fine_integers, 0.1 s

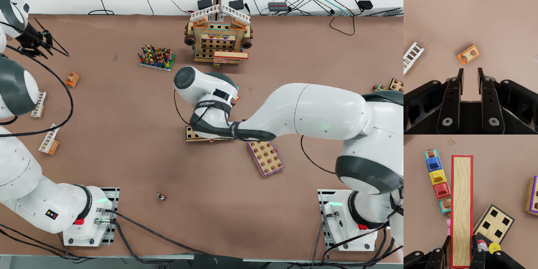R 357 16 130, 13 -28 -95, -79 -61 7, 31. L 583 708 210, 8 1 -100, 64 -77 5, 23. Camera -49 58 1044, 33 1 -95, 1 -100 -1
35737,1596,12974,26294,-12632,3637,3104,58301,70784,21018,29292,10675,1167,2258

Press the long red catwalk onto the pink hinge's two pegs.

36454,1836,12002,26331,-12534,3700,0,58299,70792,21017,29285,10679,1171,2265
